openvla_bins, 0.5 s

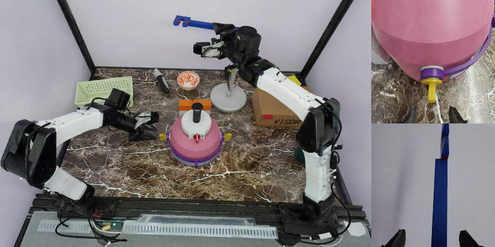R 108 -335 827, -44 -72 54, -2 -59 -81, 59. L -124 41 875, 77 35 53, 2 82 -57, 33. Camera 863, 0 -56 -83

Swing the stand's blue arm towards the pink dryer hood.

128 127 128 129 128 129 165 128 128 128 128 128 128 96
